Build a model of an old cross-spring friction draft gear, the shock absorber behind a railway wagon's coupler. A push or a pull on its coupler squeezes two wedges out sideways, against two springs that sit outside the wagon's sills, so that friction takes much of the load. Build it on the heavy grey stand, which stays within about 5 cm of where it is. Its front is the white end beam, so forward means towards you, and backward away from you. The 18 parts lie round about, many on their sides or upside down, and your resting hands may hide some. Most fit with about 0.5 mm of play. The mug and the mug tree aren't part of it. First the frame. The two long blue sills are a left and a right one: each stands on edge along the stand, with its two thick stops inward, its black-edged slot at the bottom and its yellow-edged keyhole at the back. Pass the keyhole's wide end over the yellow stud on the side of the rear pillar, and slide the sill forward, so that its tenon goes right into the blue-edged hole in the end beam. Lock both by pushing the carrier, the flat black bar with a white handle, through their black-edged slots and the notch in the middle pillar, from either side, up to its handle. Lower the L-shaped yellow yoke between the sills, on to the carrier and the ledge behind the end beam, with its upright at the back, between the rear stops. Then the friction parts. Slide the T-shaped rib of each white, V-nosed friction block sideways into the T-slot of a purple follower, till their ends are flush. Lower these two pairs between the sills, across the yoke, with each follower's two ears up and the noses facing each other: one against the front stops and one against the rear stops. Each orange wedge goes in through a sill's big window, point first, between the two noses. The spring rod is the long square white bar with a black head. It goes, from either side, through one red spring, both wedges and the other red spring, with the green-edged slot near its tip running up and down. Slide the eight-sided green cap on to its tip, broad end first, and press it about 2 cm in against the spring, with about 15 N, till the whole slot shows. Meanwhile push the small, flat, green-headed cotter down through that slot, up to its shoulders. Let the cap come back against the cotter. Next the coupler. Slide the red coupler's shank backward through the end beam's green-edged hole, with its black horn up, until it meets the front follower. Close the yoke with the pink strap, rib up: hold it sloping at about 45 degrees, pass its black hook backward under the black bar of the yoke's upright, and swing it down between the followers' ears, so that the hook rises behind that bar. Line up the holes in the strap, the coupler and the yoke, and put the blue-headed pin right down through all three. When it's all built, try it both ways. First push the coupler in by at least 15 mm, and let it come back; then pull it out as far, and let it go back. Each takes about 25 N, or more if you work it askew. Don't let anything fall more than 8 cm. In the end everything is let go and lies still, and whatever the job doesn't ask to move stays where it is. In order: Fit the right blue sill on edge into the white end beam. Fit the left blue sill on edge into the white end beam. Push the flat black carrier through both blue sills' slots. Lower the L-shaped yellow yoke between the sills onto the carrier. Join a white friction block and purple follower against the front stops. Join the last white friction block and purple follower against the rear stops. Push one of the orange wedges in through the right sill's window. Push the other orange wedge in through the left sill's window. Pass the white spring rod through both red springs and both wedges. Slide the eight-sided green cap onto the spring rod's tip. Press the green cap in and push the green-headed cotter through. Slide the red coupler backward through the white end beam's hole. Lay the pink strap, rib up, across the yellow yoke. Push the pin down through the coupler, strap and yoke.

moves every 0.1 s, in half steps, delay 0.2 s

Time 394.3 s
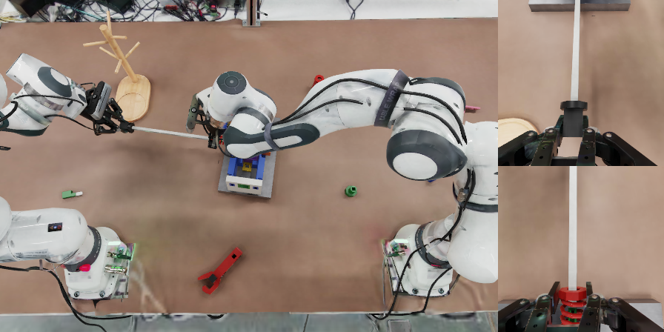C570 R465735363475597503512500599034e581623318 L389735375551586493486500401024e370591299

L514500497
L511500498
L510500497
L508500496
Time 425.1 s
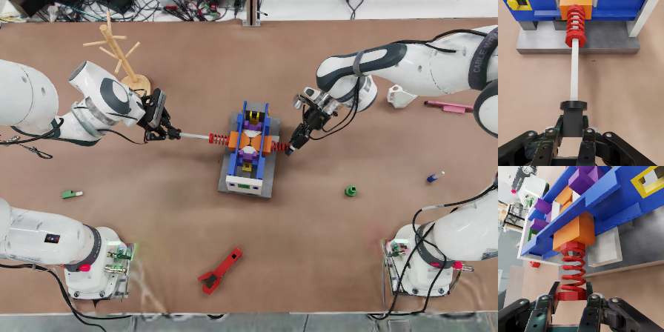C570 R530734352443561446509571570034e618605325 L431734368549587493486500401024e380590296

L534506495
L536506496
L536506496
L536506496
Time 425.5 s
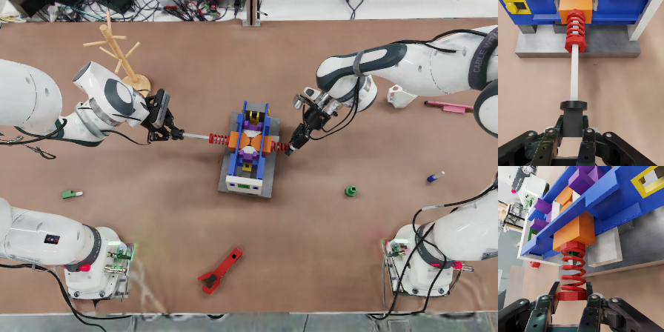C570 R530734352443561446509571570034e618605325 L434734368549587493486500401024e381590296

L536506496
L536506496
L534506495
L534506495
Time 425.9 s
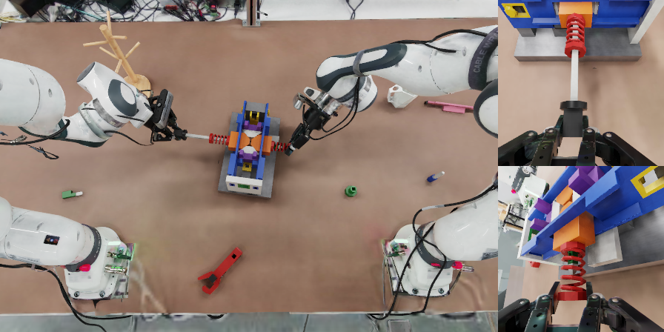C570 R530734352443561446509571570034e618605325 L437734367549587493486500401024e381590297

L536506496
L534506495
L534506495
L536506496
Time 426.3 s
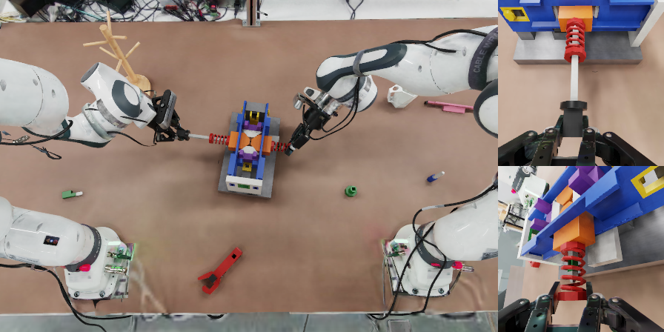C570 R530734352443561446509571570034e618605325 L439734367549587493486500401024e382591297

L534506495
L534506495
L536506494
L534506495
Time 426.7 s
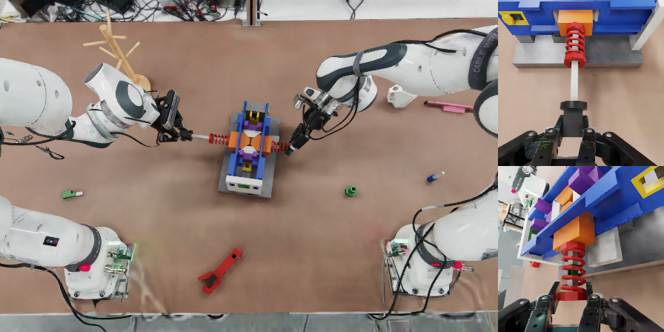C570 R530734352443561446509571570034e618605325 L442734367549587493486500401024e383591298

L534506495
L534506495
L534506495
L538504495
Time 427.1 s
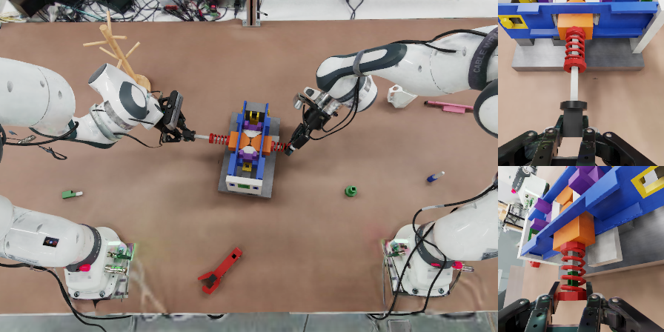C570 R530734352443561446509571570034e618605325 L444734366549587493486500401024e383591298

L545504493
L543504494
L540504496
L538504495
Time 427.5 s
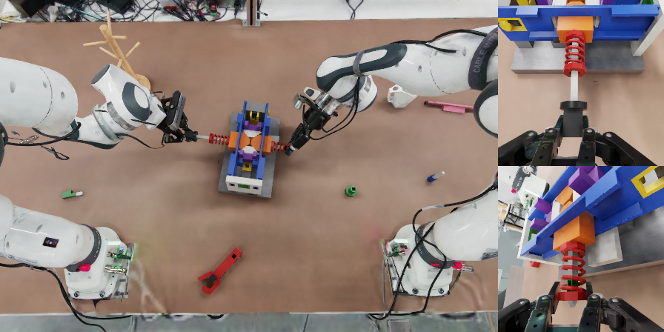C570 R530734352443561446509571570034e618605325 L446734366549587493486500401024e384591298

L534504495
L536504496
L536504496
L536504496
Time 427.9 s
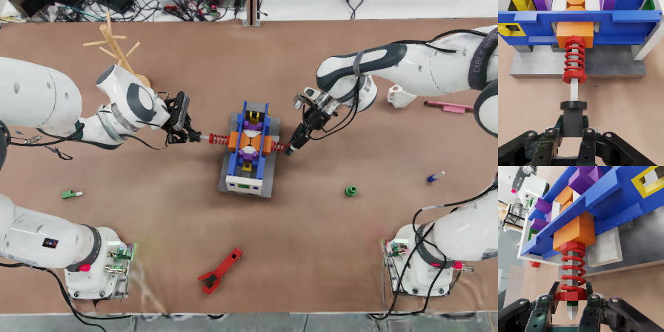C570 R530734352443561446509571570034e618605325 L449734366549587493486500401024e385592299

L538504495
L538504495
L536504494
L536504494
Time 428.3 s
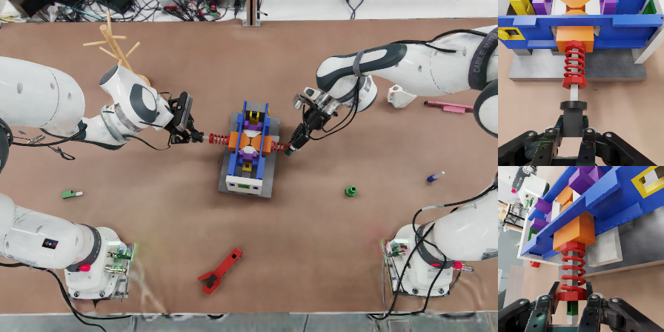C570 R530734352443561446509571570034e618605325 L452734365549587493486500401024e385592299

L538504495
L533504497
L531504497
L529504496
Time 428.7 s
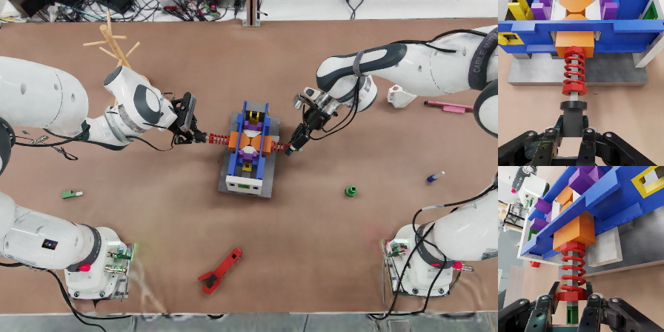C570 R530734352443561446509571570034e618605325 L454734365549587493486500401024e386592300

L527504497
L525504496
L520504497
L520504497
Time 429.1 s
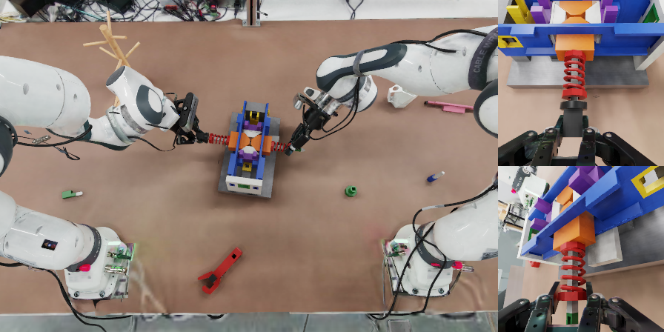C570 R530734352443561446509571570034e618605325 L456734365549587493486500401024e387592300

L518504498
L518504498
L515504499
L508502501
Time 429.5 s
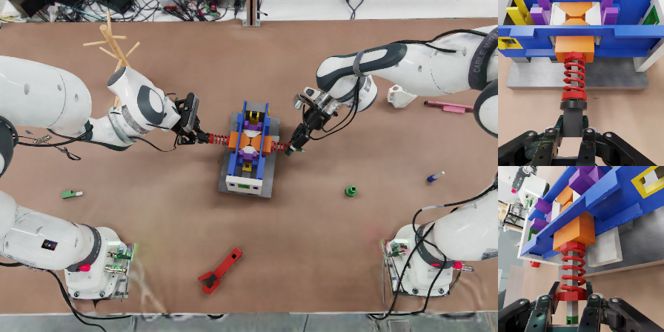C570 R530734352443561446509571570034e618605325 L457734364550587493486500401024e387593300

L506502502
L506500502
L506500502
R501502498498500499520 L506500502
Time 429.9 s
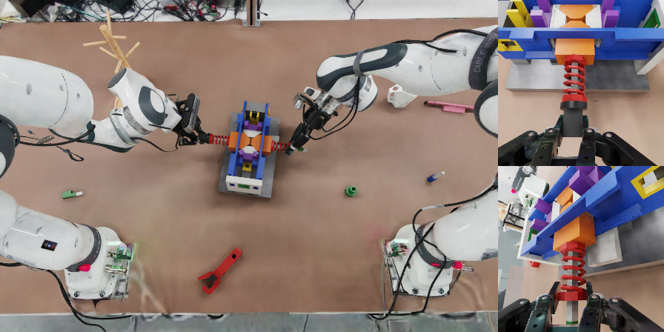C570 R530734352443562446509571570034e618604325 L458735364551586493487500401024e387593301

R503500497498500499520 L506500502
R506498500500500500520 L506500502
R508496503500500500514 L504500501
R518488509
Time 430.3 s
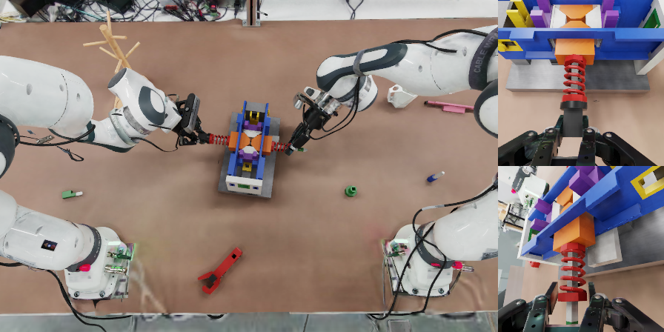C570 R530734352443562446509570570046e618604324 L458735364551586493487500401024e387593301

R526480516
R542466526
R552456532497498497500
R581452547495496483500
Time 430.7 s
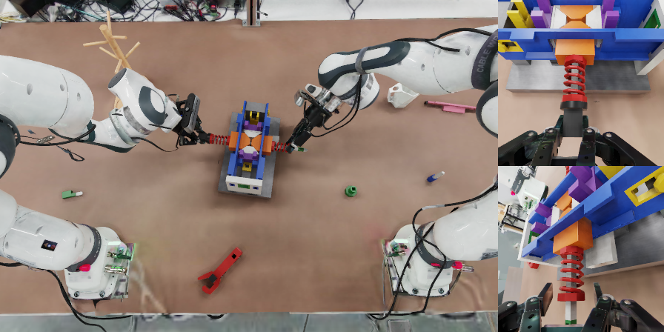C570 R531732355442562447510569571054e619604324 L458735364551586493487500401024e387593301

R601454556495496473500
R626466563496496454505
R642480567497498444505
R656492545501498432505
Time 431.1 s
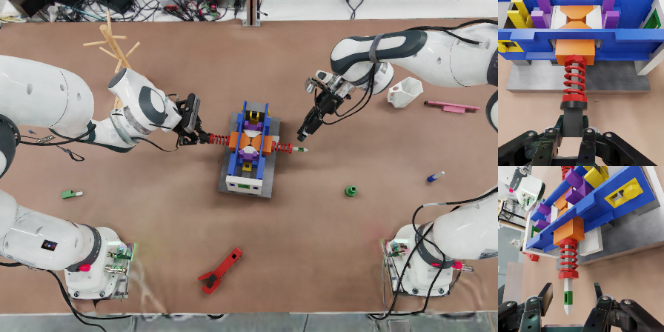C570 R542726363448567447514568572054e622601321 L458735364551586493487500401024e387593301

R662500523504500425500
R658504471508502420500
R648504429511502417500
R618502377516502416500
